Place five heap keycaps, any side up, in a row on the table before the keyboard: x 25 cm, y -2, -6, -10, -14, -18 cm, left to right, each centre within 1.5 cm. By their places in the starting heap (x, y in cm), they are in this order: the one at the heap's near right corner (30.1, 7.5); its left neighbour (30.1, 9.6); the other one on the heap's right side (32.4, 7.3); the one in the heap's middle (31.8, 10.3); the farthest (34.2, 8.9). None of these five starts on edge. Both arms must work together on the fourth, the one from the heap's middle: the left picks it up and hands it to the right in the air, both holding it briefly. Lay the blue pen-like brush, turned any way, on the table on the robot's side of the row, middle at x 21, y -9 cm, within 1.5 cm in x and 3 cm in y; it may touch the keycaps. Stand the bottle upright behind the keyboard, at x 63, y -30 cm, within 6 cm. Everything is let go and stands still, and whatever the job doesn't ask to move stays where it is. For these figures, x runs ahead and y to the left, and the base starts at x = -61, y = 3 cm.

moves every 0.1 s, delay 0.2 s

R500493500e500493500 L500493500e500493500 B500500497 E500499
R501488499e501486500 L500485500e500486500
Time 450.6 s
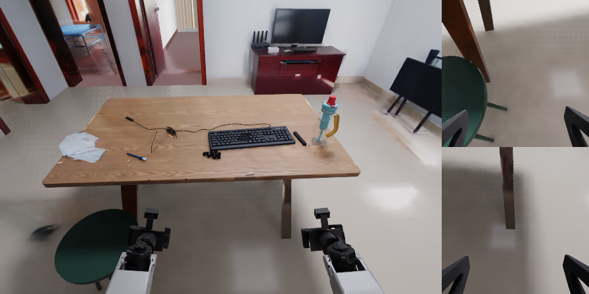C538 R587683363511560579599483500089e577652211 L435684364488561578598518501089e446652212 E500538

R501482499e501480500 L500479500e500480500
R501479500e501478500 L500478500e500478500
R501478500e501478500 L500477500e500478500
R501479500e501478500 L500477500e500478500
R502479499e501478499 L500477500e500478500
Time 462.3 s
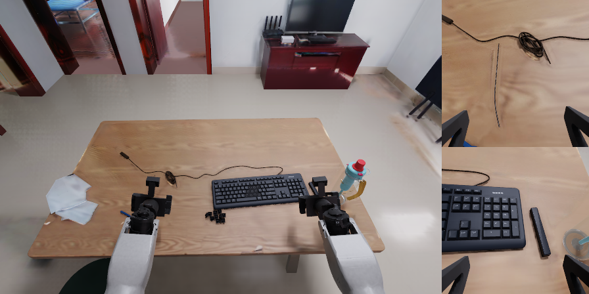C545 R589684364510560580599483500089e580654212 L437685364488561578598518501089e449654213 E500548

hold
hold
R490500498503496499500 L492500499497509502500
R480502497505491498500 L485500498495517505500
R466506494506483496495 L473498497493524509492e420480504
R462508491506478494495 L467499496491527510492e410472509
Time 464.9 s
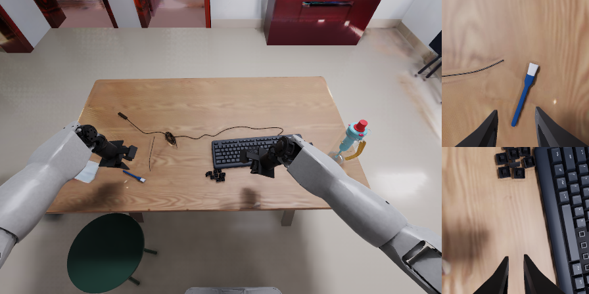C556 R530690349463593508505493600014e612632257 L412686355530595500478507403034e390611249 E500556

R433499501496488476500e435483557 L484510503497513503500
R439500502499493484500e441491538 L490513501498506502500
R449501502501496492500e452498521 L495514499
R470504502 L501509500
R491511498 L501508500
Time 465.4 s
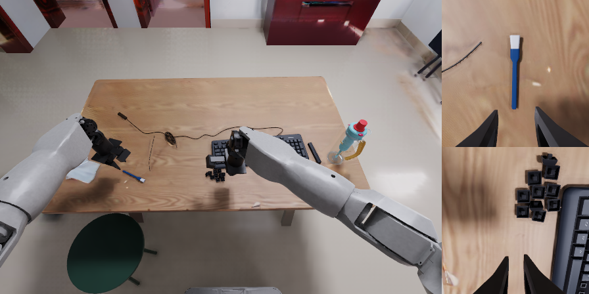C556 R506691349489599500488499599014e595627274 L406690356523597489459500409034e393610257 E500556

R507514500 L500504500
R506511499 L500502500
R502505500
Re496503496
Re497502496
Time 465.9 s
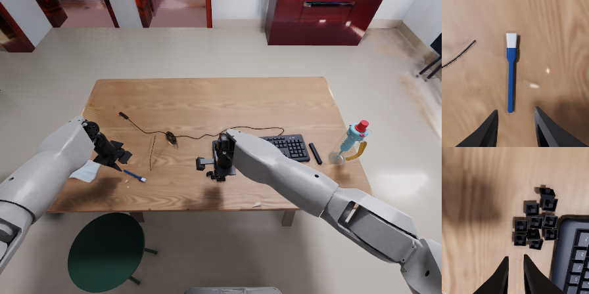C556 R502696350489599499486500599014e587629278 L403693355523597490461500408034e393611256 E500556

hold
R498500497
R498500497
R498499498
hold
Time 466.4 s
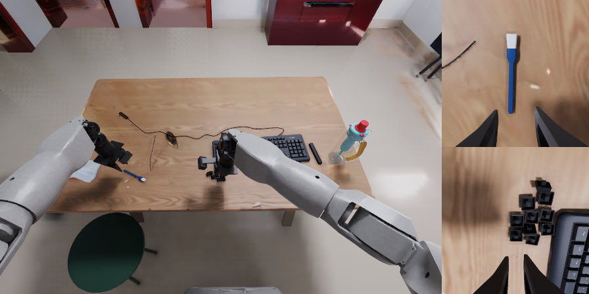C556 R503697351490599500487499599014e587630278 L403693355523597490461500408034e393611256 E500556

hold
hold
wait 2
R501506501
R502513502
R501515501
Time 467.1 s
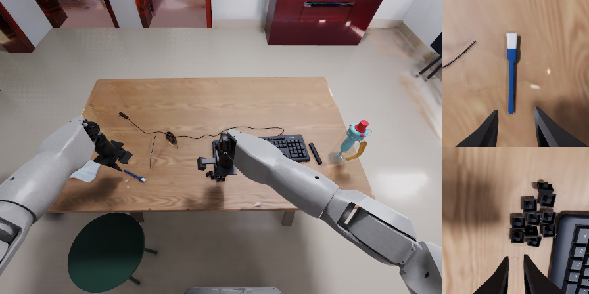C556 R503697351490599499486499599014e586630277 L403693355523597490461500408034e393611256 E500556

R500513500499501500500
R499508501
R499504502
R499501502e496503495
Re497503496
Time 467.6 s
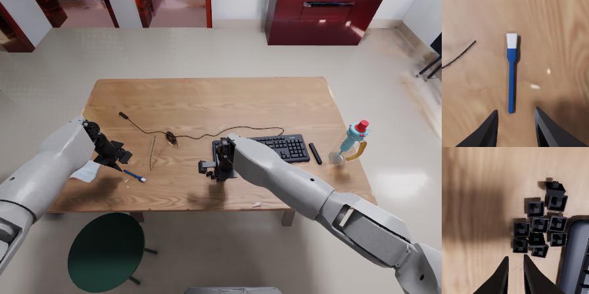C556 R503703351490600498486501599014e584631276 L403693355523597490461500408034e393611256 E500556

hold
hold
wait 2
R501505500
R502511500
R502513500
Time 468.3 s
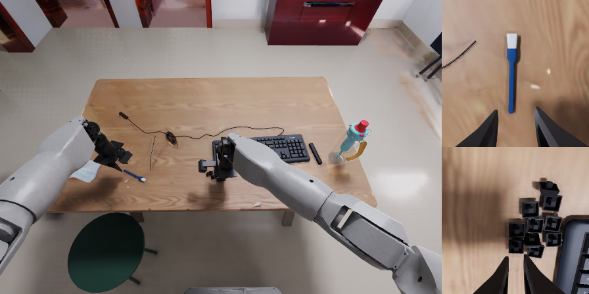C556 R503704352490599499487500599014e583632275 L403693355523597490461500408034e393611256 E500556

R500512499
R499508500
R499504501
R499501502
hold
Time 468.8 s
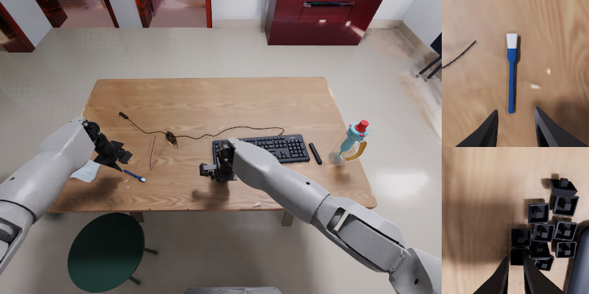C556 R503709351490600498487501599014e581633274 L403693355523597490461500408034e393611256 E500556

R500500501501500501486
R501499501501500501486
R501500500500500500491
R500500500500500500491
R500499500500500500491
